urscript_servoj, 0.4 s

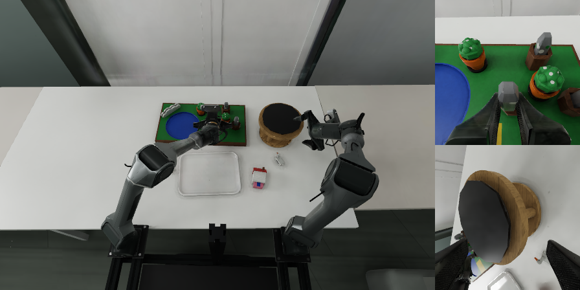R joints -28 100 -65 50 52 -2, 392 -365 150, 55 37 -75, -61 -43 -66, 99. L joints -43 128 -92 61 34 -91, 488 -4 81, 76 -2 -65, -2 -100 0, 19. Camera -137 -21 907, 52 0 -86, 0 -100 0
servoj([-0.4910, 1.7368, -1.1329, 0.8662, 0.9160, -0.0411]) # right
rq_move(2) # right
servoj([-0.7454, 2.2283, -1.6123, 1.0701, 0.5873, -1.5865]) # left
rq_move(205) # left

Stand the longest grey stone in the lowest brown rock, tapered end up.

servoj([-0.4962, 1.7331, -1.1372, 0.8803, 0.9297, -0.0550]) # right
rq_move(0) # right
servoj([-0.7435, 2.2240, -1.6122, 1.0980, 0.5758, -1.6039]) # left
rq_move(236) # left
